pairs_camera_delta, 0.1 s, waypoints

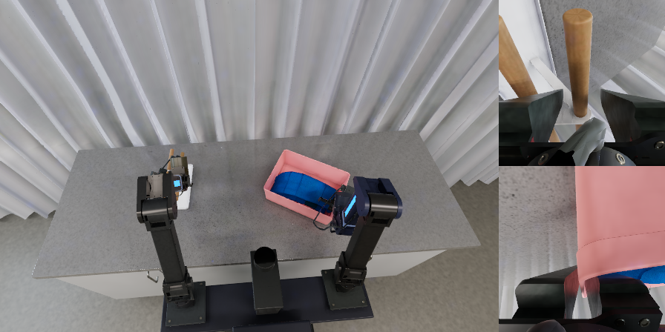R 371 152 1103, 27 -19 94, -88 -45 16, 3. L -349 56 1125, -56 0 83, -78 -34 -53, 42. Camera 1085, -2 -56 -83

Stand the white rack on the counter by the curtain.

R: position x=+0 y=+0 z=+0 rotation rx=+0.2 ry=-0.1 rz=-0.1 grip=-3 | L: position x=-6 y=-3 z=+10 rotation rx=+0.2 ry=+0.1 rz=+0.3 grip=-42
